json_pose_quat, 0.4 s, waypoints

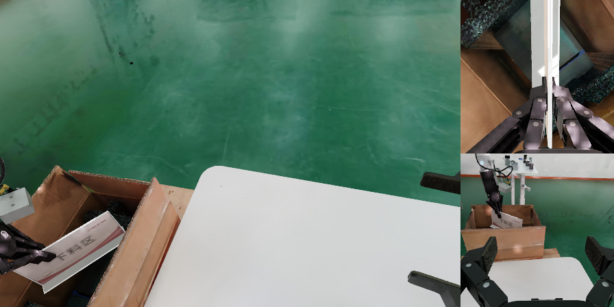R 370 -45 465, 17 98 -14, 98 -16 8, 97. L 281 549 188, 20 -15 -97, -59 -81 0, 3. Camera 215 58 724, 59 27 -76, 29 -95 -11
{"right": {"position": [0.370, -0.045, 0.465], "rotation": [0.402, -0.559, -0.508, -0.517], "gripper": 0.097}, "left": {"position": [0.281, 0.549, 0.188], "rotation": [0.040, 0.944, -0.306, 0.119], "gripper": 0.003}}

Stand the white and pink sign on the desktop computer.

{"left": {"position": [0.276, 0.546, 0.122], "rotation": [0.042, 0.946, -0.297, 0.122], "gripper": 0.000}}
